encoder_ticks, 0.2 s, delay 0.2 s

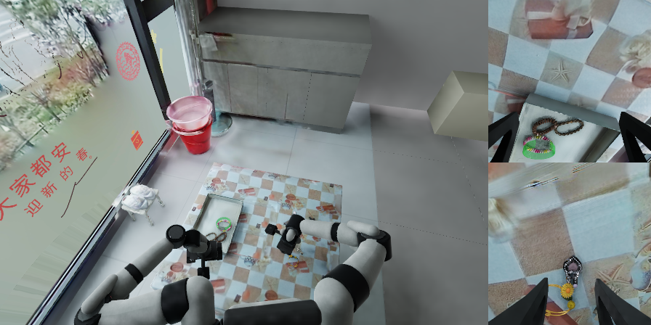R joints -59 45 -84 -100 64 55 2, 360 -149 46, 5 7 -100, 79 -61 -1, 42. L joints -24 80 -32 -138 -36 -46 -77, 309 196 148, 2 4 -100, -2 100 4, 90. Camera -87 42 1148, 67 -3 -74, -9 -100 -3
1371,2558,1097,912,2779,2672,2069,42,1773,2957,1688,482,1640,1522,1172,90

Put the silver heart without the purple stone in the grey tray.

1397,2549,1097,939,2761,2651,2067,44,1773,2957,1688,482,1640,1522,1172,89
